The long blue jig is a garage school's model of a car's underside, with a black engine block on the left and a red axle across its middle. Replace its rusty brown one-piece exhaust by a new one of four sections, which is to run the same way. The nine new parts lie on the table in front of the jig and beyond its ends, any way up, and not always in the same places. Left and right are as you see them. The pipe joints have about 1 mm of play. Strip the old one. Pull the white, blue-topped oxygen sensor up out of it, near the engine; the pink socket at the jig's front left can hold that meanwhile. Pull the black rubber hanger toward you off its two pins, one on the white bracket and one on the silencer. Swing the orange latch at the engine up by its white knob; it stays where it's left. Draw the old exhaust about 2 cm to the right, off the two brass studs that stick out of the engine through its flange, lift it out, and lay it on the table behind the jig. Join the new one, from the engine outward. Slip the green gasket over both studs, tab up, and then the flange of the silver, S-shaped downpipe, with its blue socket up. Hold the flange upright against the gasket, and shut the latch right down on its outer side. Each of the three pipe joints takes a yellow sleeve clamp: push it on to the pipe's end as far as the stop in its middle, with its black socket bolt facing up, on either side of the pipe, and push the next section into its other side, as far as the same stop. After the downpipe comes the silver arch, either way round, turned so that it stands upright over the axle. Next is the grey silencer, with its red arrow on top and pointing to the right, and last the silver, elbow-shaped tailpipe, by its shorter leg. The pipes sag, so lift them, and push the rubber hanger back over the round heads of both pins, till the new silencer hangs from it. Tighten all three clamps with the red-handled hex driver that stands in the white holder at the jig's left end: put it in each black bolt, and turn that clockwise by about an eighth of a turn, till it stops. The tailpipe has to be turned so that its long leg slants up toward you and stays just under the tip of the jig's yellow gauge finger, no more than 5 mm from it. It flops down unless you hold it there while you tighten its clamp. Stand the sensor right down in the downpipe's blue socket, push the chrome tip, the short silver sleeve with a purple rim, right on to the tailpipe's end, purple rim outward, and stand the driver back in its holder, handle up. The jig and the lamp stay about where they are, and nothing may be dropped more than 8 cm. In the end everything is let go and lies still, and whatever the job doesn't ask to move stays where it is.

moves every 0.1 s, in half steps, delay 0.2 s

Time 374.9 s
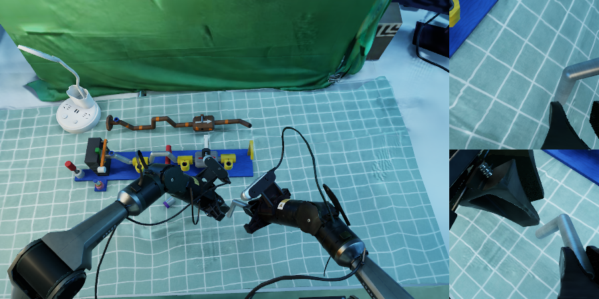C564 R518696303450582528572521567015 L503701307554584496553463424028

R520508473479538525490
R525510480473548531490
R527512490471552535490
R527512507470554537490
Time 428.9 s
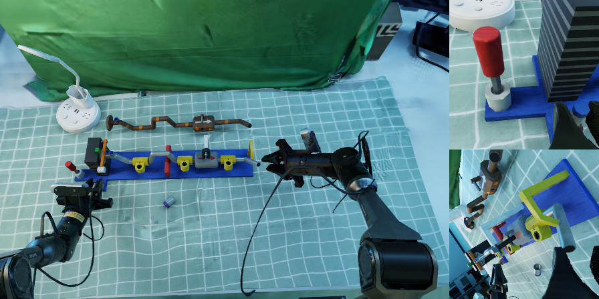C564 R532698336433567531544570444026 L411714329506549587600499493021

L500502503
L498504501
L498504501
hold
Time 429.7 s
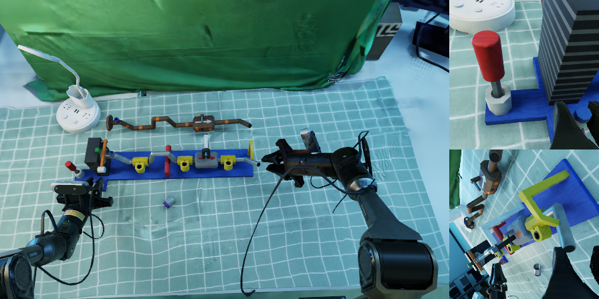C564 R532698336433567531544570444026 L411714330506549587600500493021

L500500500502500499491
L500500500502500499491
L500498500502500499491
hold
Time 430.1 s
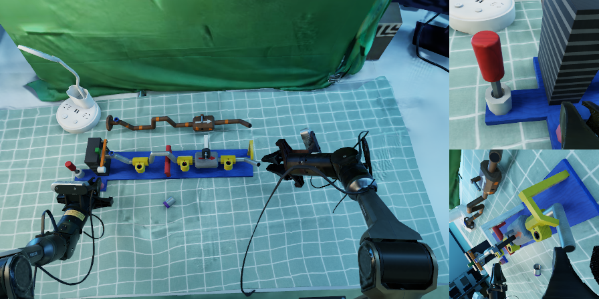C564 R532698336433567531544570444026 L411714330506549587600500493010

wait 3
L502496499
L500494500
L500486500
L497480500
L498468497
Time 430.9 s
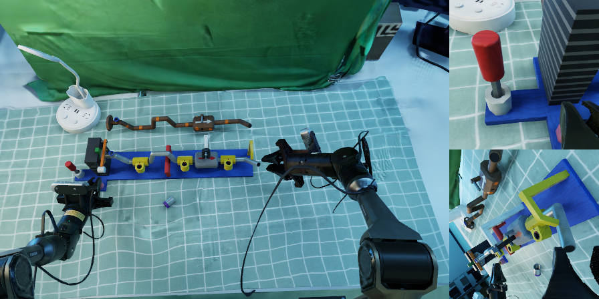C564 R532698336433567531544570444026 L411714330506549587600500493010

L498460494
L503450480
L507444468
L515430455
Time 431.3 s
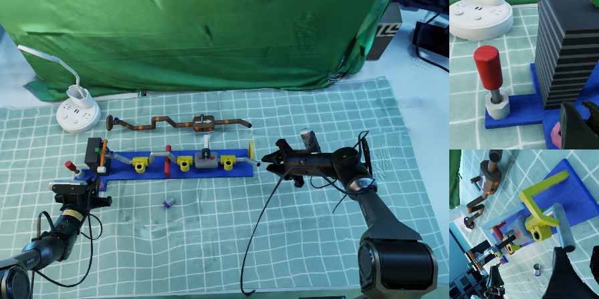C564 R532698336433567531544570444026 L412709329507548587600500492010

L523424446496498501491
L533418464494498502491
L540416484494498502491
L536428523
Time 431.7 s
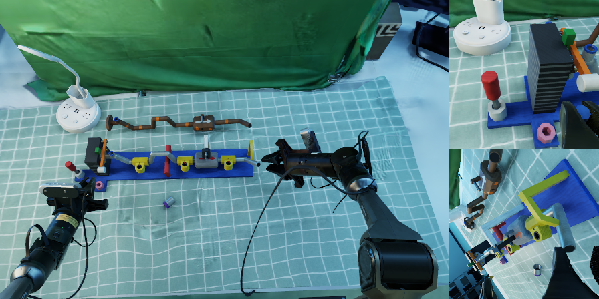C564 R532698336433567531544570444026 L416696322507548587600500491010

L529444551
L518466546
L514486554
L510498559
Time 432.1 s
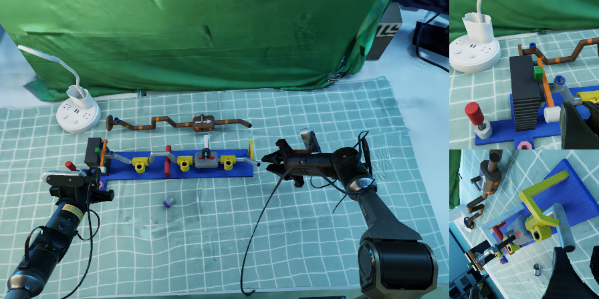C564 R532698336433567531544570444026 L422685329507548588600500492010

L509498550500498503491
L508500546
L508502541
L508500541
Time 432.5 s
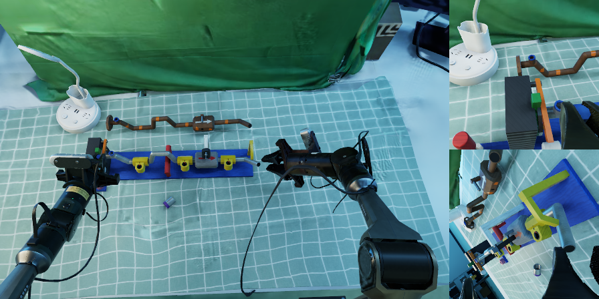C564 R532698336433567531544570444026 L423686337506549587600501493010

L508498536
L507498530
L508496524
L506500518
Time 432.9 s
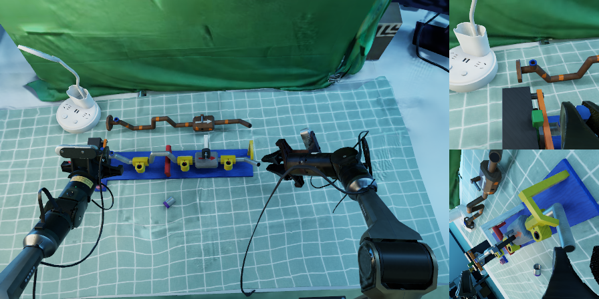C564 R532698336433567531544570444026 L424687343505550587600501493010

L507504513
L504506509
L505506506
L504506502
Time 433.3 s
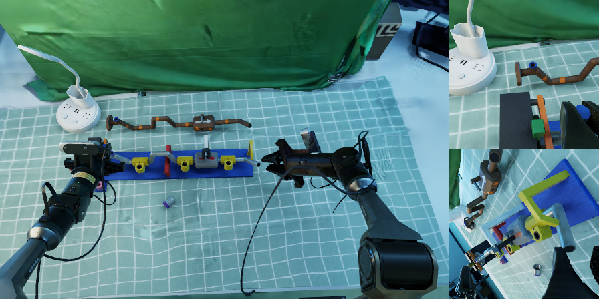C564 R532698336433567531544570444026 L424689345505550587600502493010

L503504500
L503502498
L503502498
L503500498
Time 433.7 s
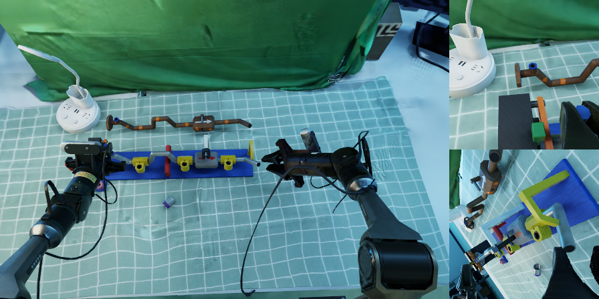C564 R532698336433567531544570444026 L424690346505549587600502493010

L503500498
L503500498
hold
hold
hold
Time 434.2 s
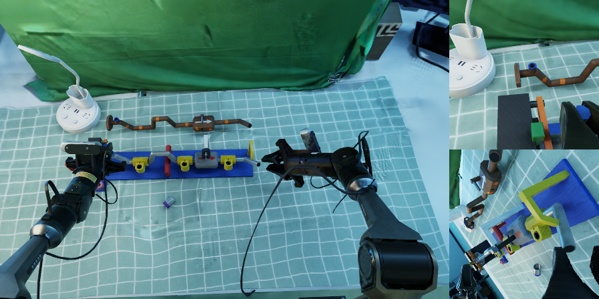C564 R532698336433567531544570444026 L424690346506549587600501493010

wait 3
L502500499
L502500499500498500491
hold
L499502498
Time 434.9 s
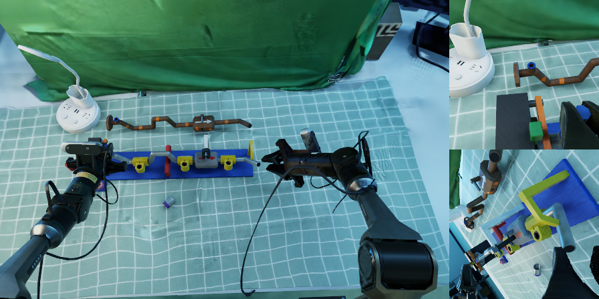C564 R532698336433567531544570444026 L425690345506549587600501493010

hold
L500504500
L500504500
L500504500
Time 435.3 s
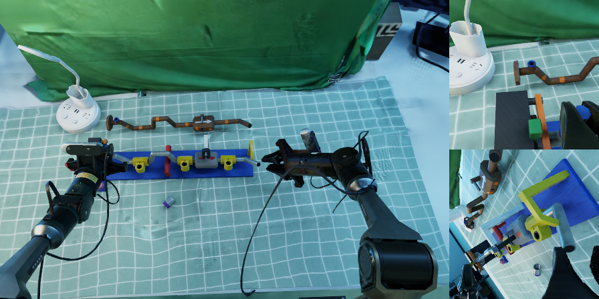C564 R532698336433567531544570444026 L425690345505549587600501494010

L501504502
L500504503
L500504503
L501504504
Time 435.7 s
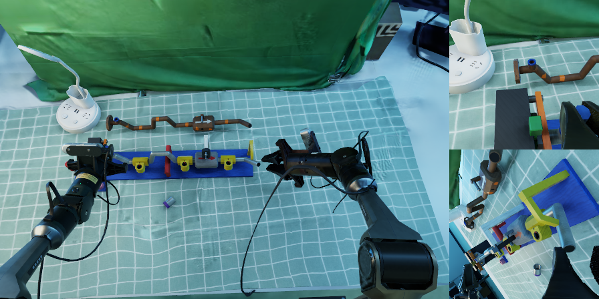C564 R532698336433567531544570444026 L425691345505549587600501494010

L501504504
L500504503
hold
hold
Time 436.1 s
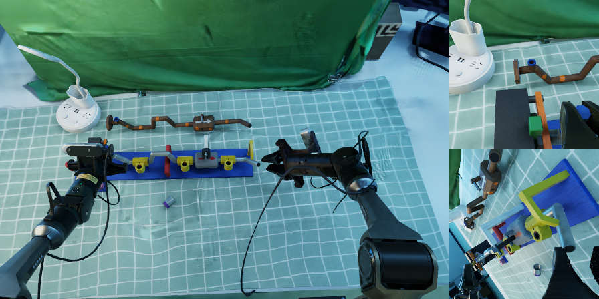C564 R532698336433567531544570444026 L425691345505549587600501494010

hold
hold
hold
L500502500
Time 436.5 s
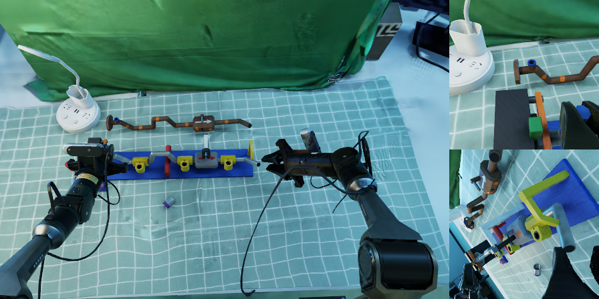C564 R532698336433567531544570444026 L425691345505549587600501494010

L500504500
L500508500
L500510500
L500510500
L500508500
L500506500
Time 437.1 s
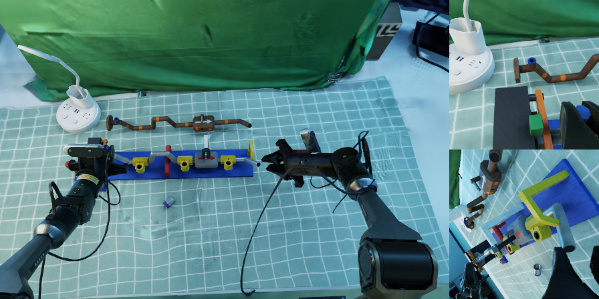C564 R532698336433567531544570444026 L425693345505549587600501494010

hold
hold
hold
hold
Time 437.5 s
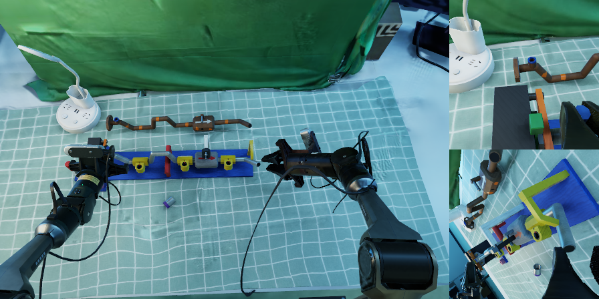C564 R532698336433567531544570444026 L425693345505548587600501494010

hold
L500500500
L500498500
L500498500500500500517
L500498500500500500517
L500498500500500500513
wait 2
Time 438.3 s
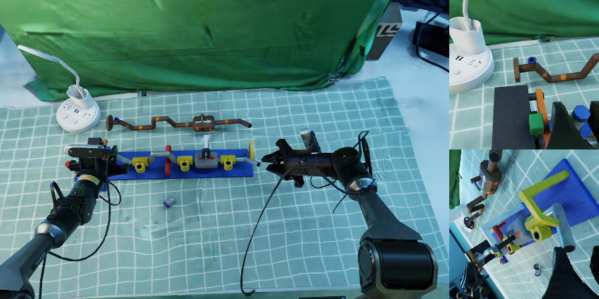C564 R532698336433567531544570444026 L425693345505548587600501494025

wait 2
L500496493
L499492486
L501484470
L502476459498502501500
L518480450492508506500
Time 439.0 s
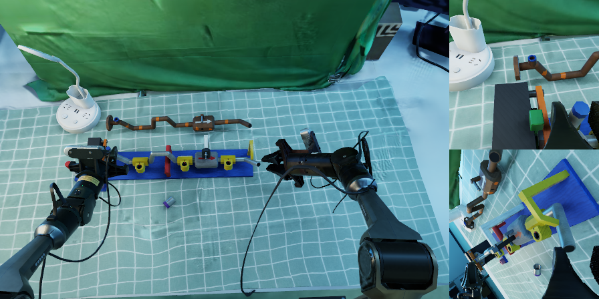C564 R532698336433567531544570444026 L425693343505549587600501494026

L532488445487514509500
L557506442474526516500
L570520440467534519500
L582534439459540522500
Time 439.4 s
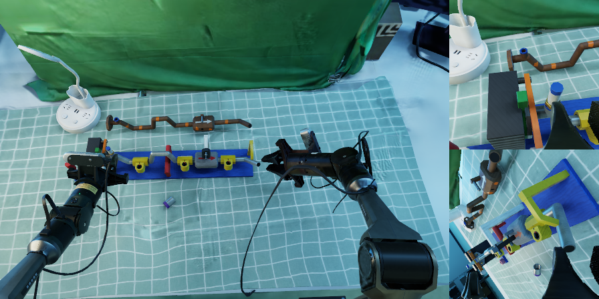C564 R532698336433567531544570444026 L429691335509555583599505486026

L583538441457544526500
L581546442454546525508
L578554444451546525508
L572562446450546523508
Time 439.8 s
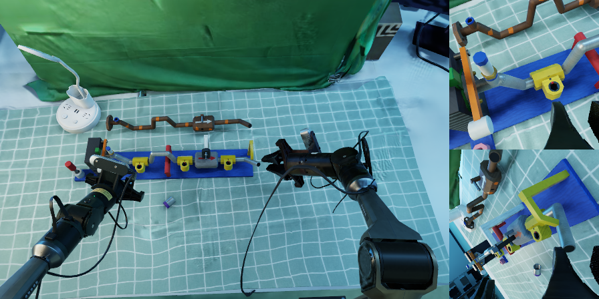C564 R532698336433567531544570444026 L445699325519577561590511458031

L569564448452544522505
L558558454455538520505
L551552458460534516500
L538542468468526513500
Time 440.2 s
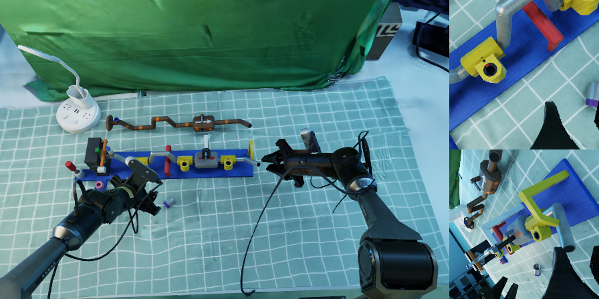C564 R532698336433567531544570444026 L455708318520591536578507437038

L530534476474520509500
L518522484482514506500
L512512489488510504500
L507504493494506502500
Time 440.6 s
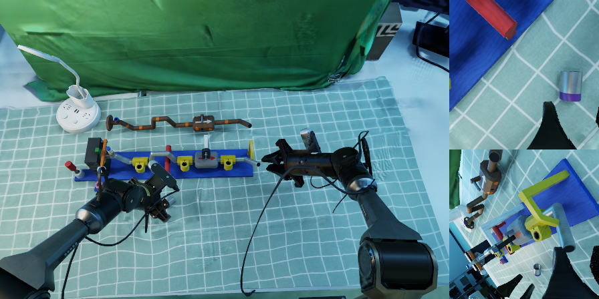C564 R532698336433567531544570444026 L460714314518597519569501428039

L505502497
hold
hold
hold
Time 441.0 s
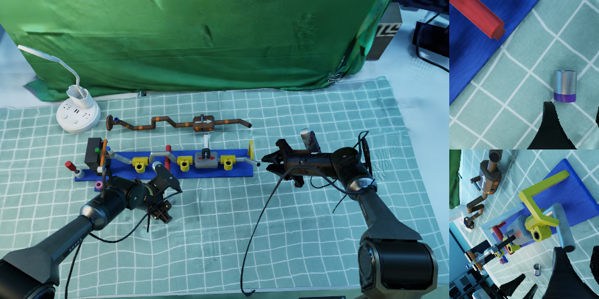C564 R532698336433567531544570444026 L461715313518597516567500426039

hold
hold
hold
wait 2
L501506502
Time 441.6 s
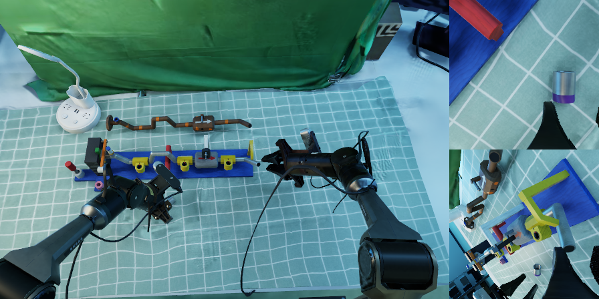C564 R532698336433567531544570444026 L461715313518597516567500426039

L503514505
L506526508503498500500
L509534513
L509536513
L507534510
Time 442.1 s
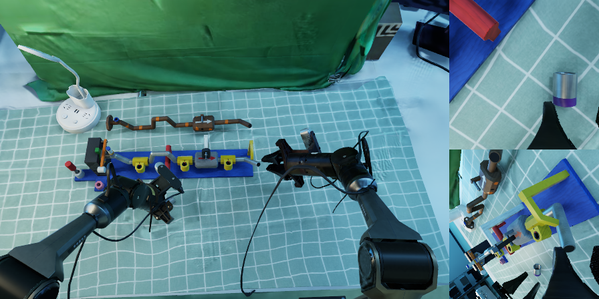C564 R532698336433567531544570444026 L462718314518597516567500426039

L503526508
L501518504
L500510503502498499491
L498506501502498499491
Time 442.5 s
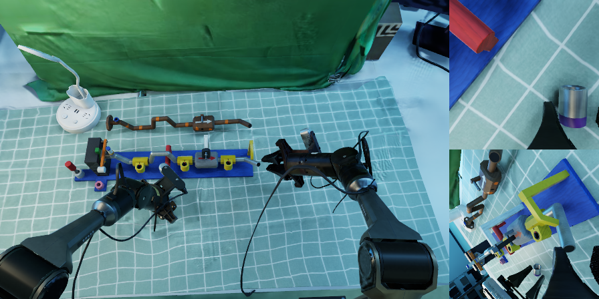C564 R532698336433567531544570444026 L463722315517597516567500426039

L498506501500498500495
L498504501
L497504500
hold
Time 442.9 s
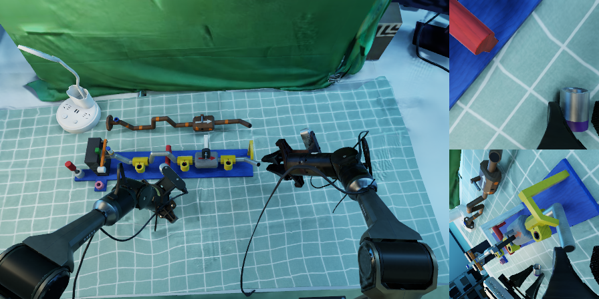C564 R532698336433567531544570444026 L464723315518597516567500426031

hold
hold
hold
hold
